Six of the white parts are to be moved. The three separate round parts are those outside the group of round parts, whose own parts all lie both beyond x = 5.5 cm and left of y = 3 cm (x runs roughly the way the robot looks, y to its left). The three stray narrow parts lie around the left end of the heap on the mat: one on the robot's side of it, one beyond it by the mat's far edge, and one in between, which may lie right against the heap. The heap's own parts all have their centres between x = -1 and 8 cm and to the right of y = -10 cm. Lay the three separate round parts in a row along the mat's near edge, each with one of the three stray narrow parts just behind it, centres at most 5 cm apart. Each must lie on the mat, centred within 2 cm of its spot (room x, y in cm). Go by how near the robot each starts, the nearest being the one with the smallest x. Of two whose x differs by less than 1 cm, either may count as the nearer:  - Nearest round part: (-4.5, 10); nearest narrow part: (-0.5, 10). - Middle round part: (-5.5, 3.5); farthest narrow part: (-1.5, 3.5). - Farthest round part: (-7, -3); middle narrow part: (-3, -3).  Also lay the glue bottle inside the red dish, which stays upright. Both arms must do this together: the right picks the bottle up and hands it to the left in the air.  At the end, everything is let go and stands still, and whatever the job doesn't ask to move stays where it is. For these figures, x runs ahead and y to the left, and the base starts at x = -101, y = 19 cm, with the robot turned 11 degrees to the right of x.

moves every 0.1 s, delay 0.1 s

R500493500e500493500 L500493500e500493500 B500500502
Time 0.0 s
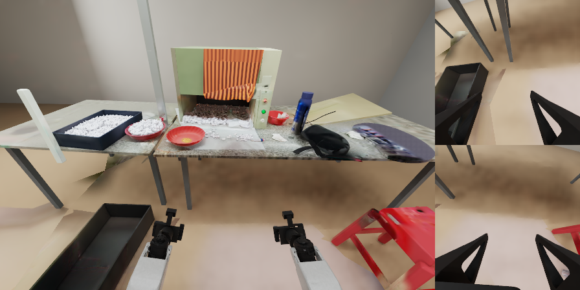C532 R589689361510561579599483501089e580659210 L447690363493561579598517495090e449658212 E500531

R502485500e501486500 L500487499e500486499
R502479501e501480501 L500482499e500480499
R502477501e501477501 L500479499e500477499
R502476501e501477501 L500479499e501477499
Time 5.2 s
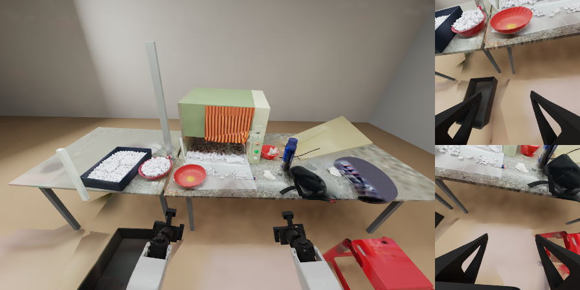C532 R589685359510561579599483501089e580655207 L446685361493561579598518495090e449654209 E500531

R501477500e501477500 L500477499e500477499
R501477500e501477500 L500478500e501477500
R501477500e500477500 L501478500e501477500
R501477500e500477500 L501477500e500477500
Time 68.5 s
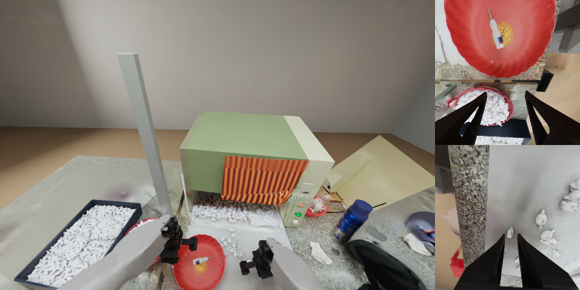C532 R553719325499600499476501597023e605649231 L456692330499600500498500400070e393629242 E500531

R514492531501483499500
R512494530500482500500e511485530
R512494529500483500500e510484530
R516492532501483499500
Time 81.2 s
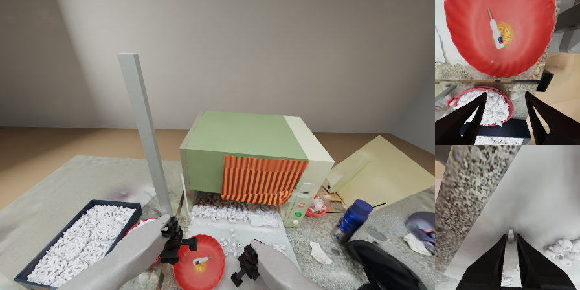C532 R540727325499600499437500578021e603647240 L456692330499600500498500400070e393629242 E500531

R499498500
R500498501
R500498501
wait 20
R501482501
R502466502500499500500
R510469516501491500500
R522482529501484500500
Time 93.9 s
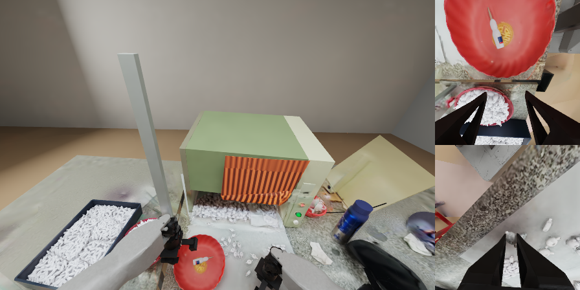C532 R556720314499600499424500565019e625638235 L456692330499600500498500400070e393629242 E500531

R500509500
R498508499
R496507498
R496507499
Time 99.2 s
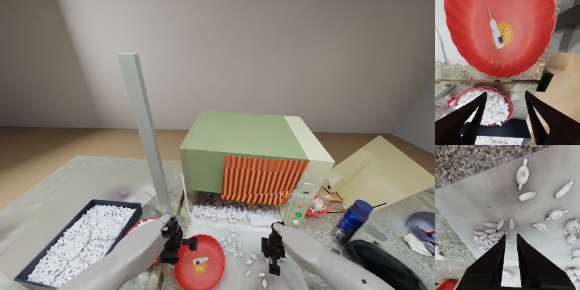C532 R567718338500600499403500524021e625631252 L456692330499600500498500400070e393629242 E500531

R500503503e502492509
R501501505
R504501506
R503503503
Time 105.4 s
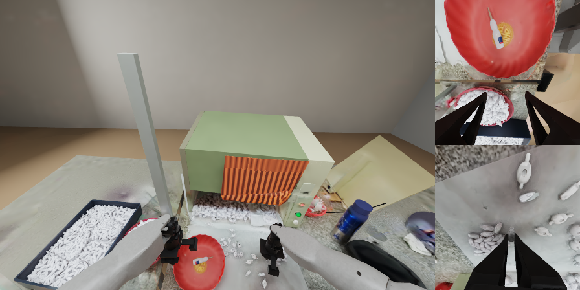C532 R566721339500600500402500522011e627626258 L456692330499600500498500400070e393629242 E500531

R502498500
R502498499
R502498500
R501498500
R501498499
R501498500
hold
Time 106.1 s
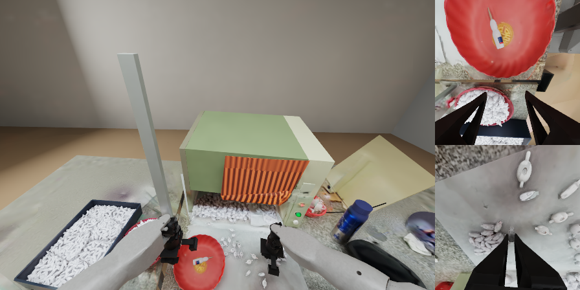C532 R567720339500600500402500522011e627626258 L456692330499600500498500400070e393629242 E500531

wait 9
R492498497500505500490
R483498495500510500490
R473499491500513501504
R463499487499514502500
R458499485499516502500
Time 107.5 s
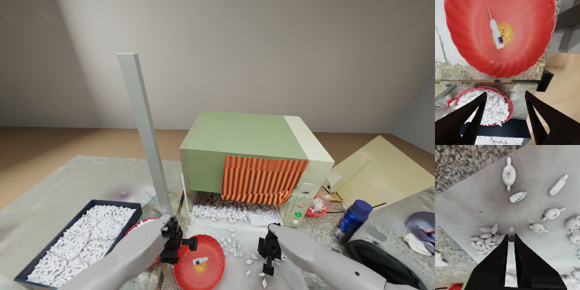C532 R562720338501600500407501537011e624628257 L456692330499600500498500400070e393629242 E500531

R458498487500518501490
R471499491500511501490
R470499489500510501504
R468498489500516500500
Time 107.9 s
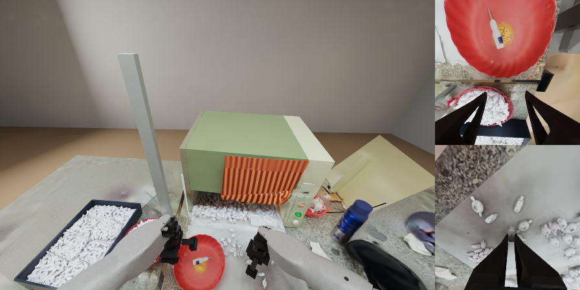C532 R549719334500600499417500556011e618634256 L456692330499600500498500400070e393629242 E500531

R475498491500511501500
R467498489500510502490
R466498489500516501490
R474499492500512501504
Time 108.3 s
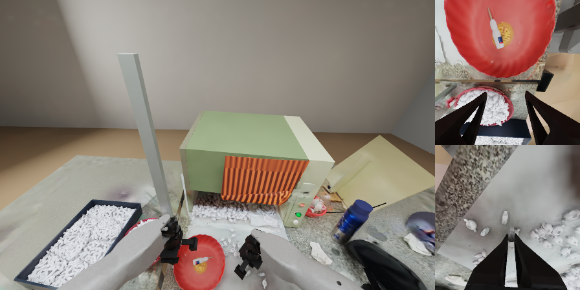C532 R541718331500600500430500571011e612637254 L456692330499600500498500400070e393629242 E500531

R471499490500510501500
R472498490500513500500
R479498493500509500490
R477501493500507501490
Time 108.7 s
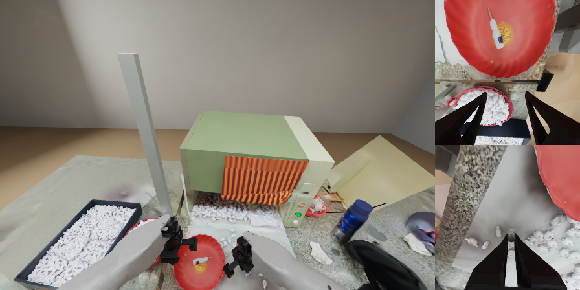C532 R531718328500600499443500582011e606641253 L456692330499600500498500400070e393629242 E500531

R481504494500508500504
R485504495500507500500
R489507496
R495509499500501500490
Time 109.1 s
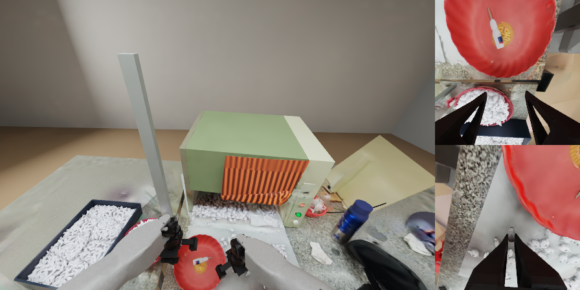C532 R525720326499600499451501587011e601643252 L456692330499600500498500400070e393629242 E500531

R499509501
R498508500500500500504
R496506499
R496506499
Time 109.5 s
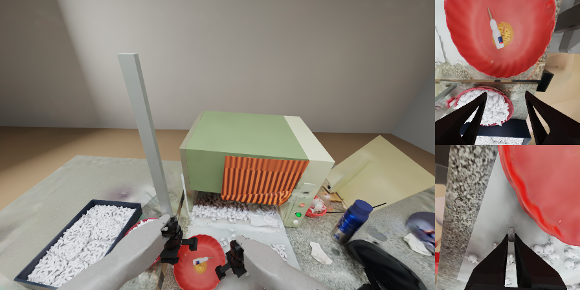C532 R525723326500600498452501588011e599644252 L456692330499600500498500400070e393629242 E500531

R496506499501500500490
R497506499
R497503499500500500514
R497501499500499500510
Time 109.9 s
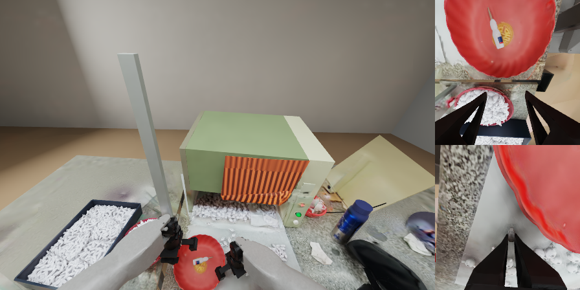C532 R525726326500600499452501588012e598645251 L456692330499600500498500400070e393629242 E500531

R497499499500499500508
R497499499
R497499499
R497499499
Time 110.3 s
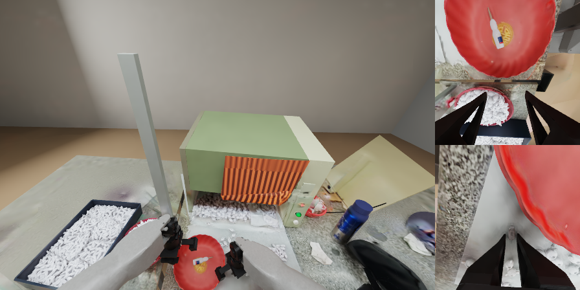C532 R525726326500600499452501588020e598645251 L456692330499600500498500400070e393629242 E500531

R497499499
hold
hold
hold
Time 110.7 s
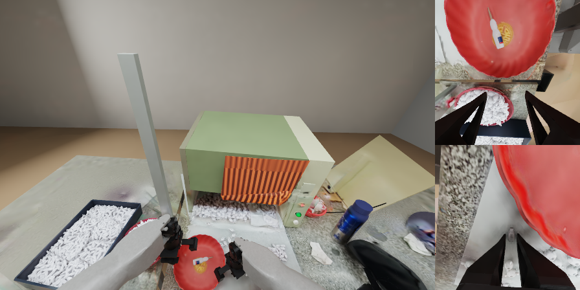C532 R524726326500600499452501588020e598645251 L456692330499600500498500400070e393629242 E500531

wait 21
R501485501
R502472501
R514472509501505501500
R528480518501510500500
R533487518500510499500
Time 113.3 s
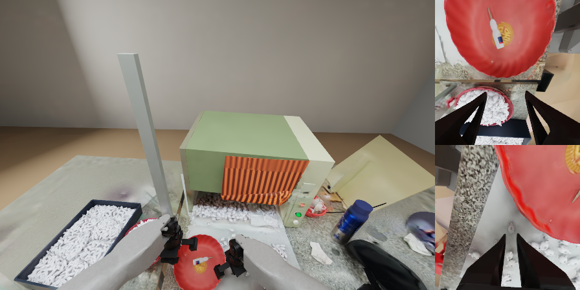C532 R525718327499600499454500589020e601644251 L456692330499600500498500400070e393629242 E500531

R531492514500509499514
R527494513500509500514
R524495512499508500509
R520496510499506500500
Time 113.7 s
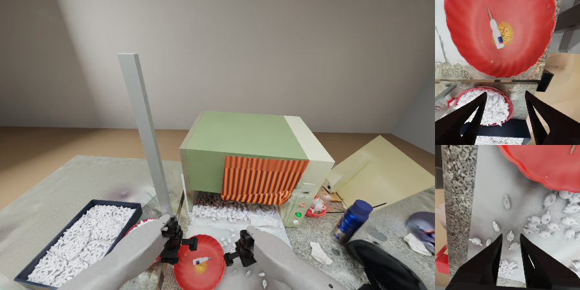C532 R536715333499600500466500594033e605642252 L456692330499600500498500400070e393629242 E500531

R516502507500505500500
R512505505500504500500
R510506504500503500500
R509506502
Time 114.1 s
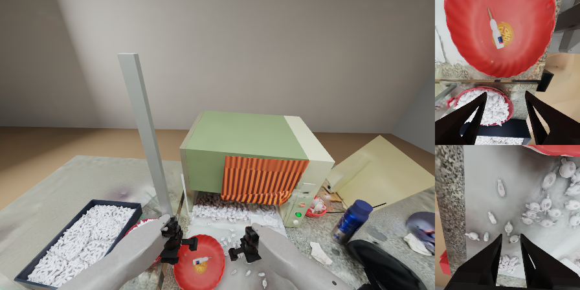C532 R542716337500600500471500596034e606641252 L456692330499600500498500400070e393629242 E500531

R506503501499502500500
R503503500
R501504500
R500505500
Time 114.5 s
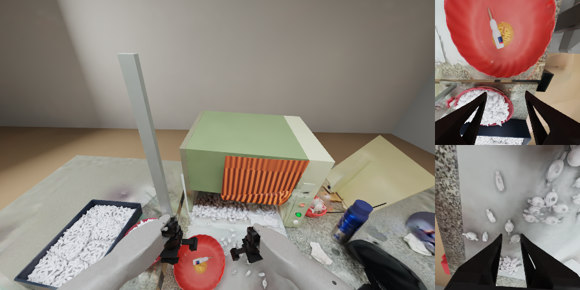C532 R544719337500600500473501596034e606641252 L456692330499600500498500400070e393629242 E500531

R499506499
R499504499
hold
hold
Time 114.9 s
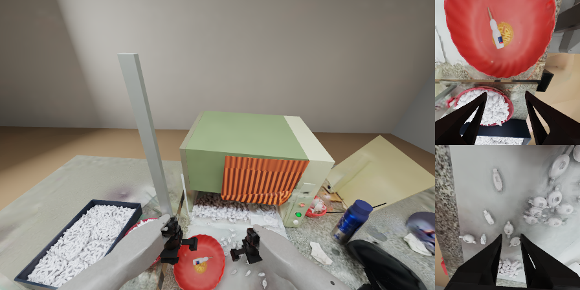C532 R544721337500600499474501597034e605642252 L456692330499600500498500400070e393629242 E500531

hold
R500498499
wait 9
R499502499
R499505499
R499508498
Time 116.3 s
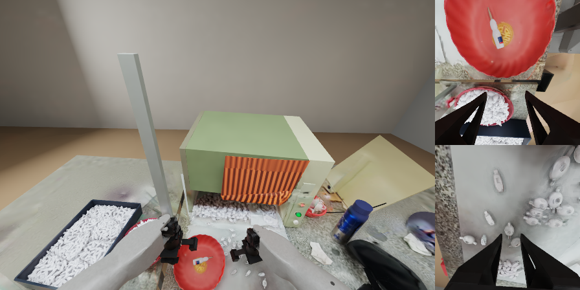C532 R544721337500600499474501597034e605642251 L456692330499600500498500400070e393629242 E500531

R498509496
R497507497
R498506499
R498504500
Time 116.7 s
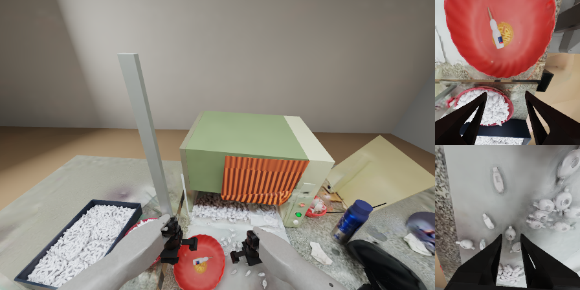C532 R544725336500600499474501597034e604643251 L456692330499600500498500400070e393629242 E500531

R498503499
R498502499
R499502499
R499501499500500500475
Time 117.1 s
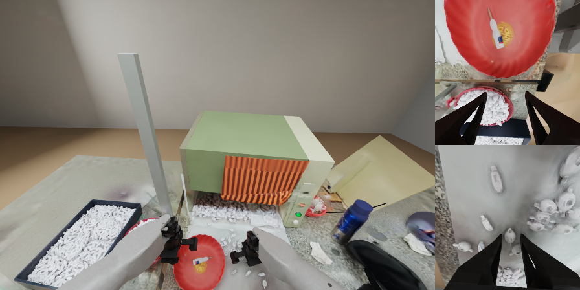C532 R544726336500600499474501597034e604643251 L456692330499600500498500400070e393629242 E500531

R498500499500500500475
R498500499500500500486
R498499499500500500492
R499499499500500500492
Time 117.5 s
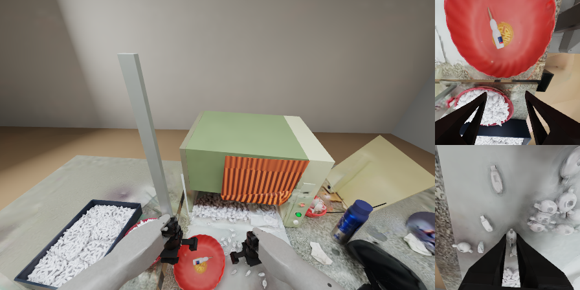C532 R544726336499600499474500597018e604643251 L456692330499600500498500400070e393629242 E500531

R500499500500500500492
R500494500
R500489500
R500483500
R503479501
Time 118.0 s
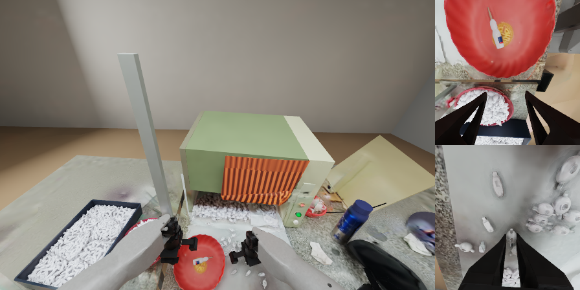C532 R542724336499600499474500597018e604643251 L456692330499600500498500400070e393629242 E500531

R505486502
R504494502
R503497502
R503497502
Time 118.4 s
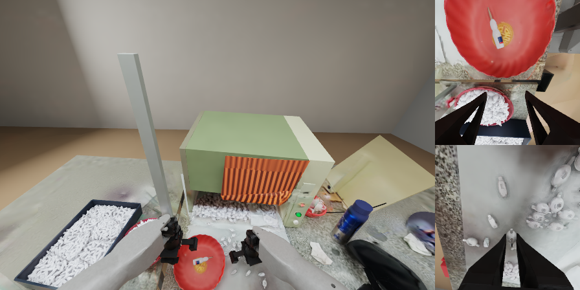C532 R542721335499600499474501596018e605642250 L456692330499600500498500400070e393629242 E500531

R503497503
R503497502
R502497501
R501498501
hold
R500498501
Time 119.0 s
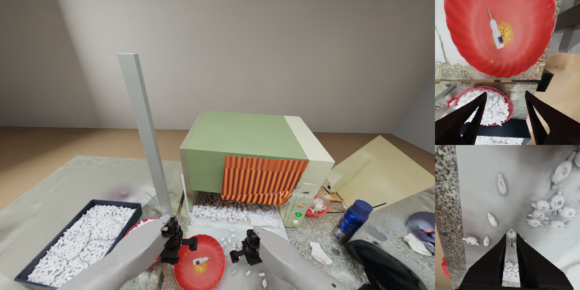C532 R543721335499600499474501597018e606642250 L456692330499600500498500400070e393629242 E500531

R499498500
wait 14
R492497492500503500490
R484496483500507500490
R475496475500509500490
R471498470499509501490
R477498477499506501490
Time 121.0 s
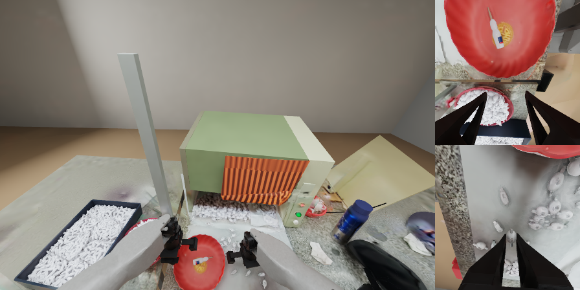C532 R538719331500600500485500599018e605644248 L456692330499600500498500400070e393629242 E500531

R479497478500507501490
R480496479500508500490
R481496482500506500490
R482502484500505500490e482510482
